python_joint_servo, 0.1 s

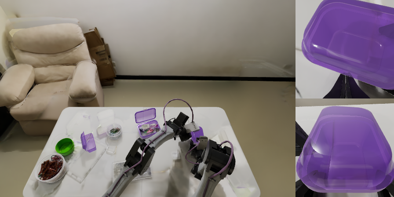R joints -27 126 28 77 -21 -8, 400 -336 21, 94 -8 -33, -8 -100 0, 67. L joints -43 155 135 -31 19 27, 440 -288 40, 20 -64 -74, -97 -25 -5, 0. Camera -55 -18 911, 68 0 -73, 0 -100 0
right.servo_j([-0.474, 2.197, 0.494, 1.338, -0.367, -0.134])
right.gripper.move(0.067)
left.servo_j([-0.753, 2.710, 2.356, -0.549, 0.338, 0.468])
left.gripper.move(0.000)

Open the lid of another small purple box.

right.gripper.move(0.058)
left.servo_j([-0.760, 2.717, 2.406, -0.597, 0.339, 0.466])
